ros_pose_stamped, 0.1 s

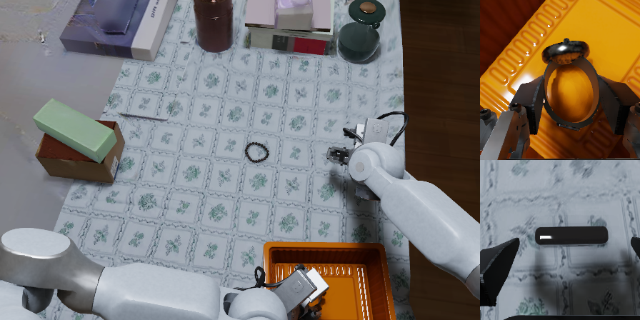R 707 -179 51, 58 -3 -82, -6 -100 0, 97. L 351 -96 35, 39 -39 -84, -71 -70 0, 46. Camera 92 20 1015, 50 7 -86, 14 -99 0
right_pose: {position: {x: 0.7074, y: -0.1791, z: 0.0507}, orientation: {x: 0.952, y: -0.027, z: 0.303, w: 0.008}}
right_gripper: {position: 0.0973}
left_pose: {position: {x: 0.3514, y: -0.0961, z: 0.0346}, orientation: {x: 0.884, y: -0.369, z: 0.264, w: 0.110}}
left_gripper: {position: 0.0464}

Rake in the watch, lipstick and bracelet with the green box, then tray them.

right_pose: {position: {x: 0.7073, y: -0.1789, z: 0.0508}, orientation: {x: 0.953, y: -0.027, z: 0.303, w: 0.007}}
right_gripper: {position: 0.0980}
left_pose: {position: {x: 0.3534, y: -0.0948, z: 0.0254}, orientation: {x: 0.884, y: -0.369, z: 0.265, w: 0.109}}
left_gripper: {position: 0.0359}
